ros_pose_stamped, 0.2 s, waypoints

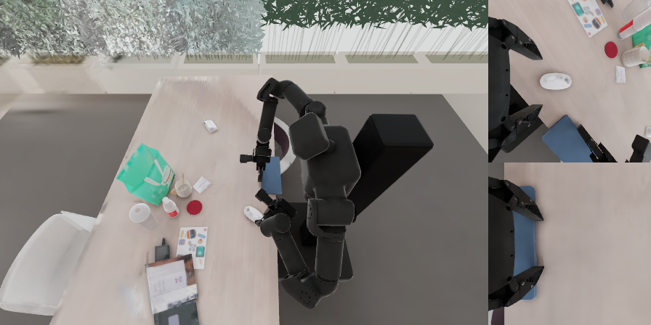R 219 -235 -13, 0 0 -100, 0 -100 0, 108. L 209 73 86, 35 -24 -90, -57 -82 0, 108. Camera 280 528 1220, 3 -57 -82, -100 -5 0
right_pose: {position: {x: 0.2187, y: -0.2348, z: -0.0135}, orientation: {x: -1.000, y: 0.000, z: -0.002, w: 0.002}}
right_gripper: {position: 0.1080}
left_pose: {position: {x: 0.2093, y: 0.0725, z: 0.0860}, orientation: {x: 0.931, y: -0.294, z: 0.208, w: 0.066}}
left_gripper: {position: 0.1079}

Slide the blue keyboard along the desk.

right_pose: {position: {x: 0.2139, y: -0.2353, z: -0.0144}, orientation: {x: -1.000, y: 0.000, z: 0.004, w: 0.002}}
left_pose: {position: {x: 0.2091, y: 0.0725, z: 0.0858}, orientation: {x: 0.931, y: -0.293, z: 0.208, w: 0.066}}
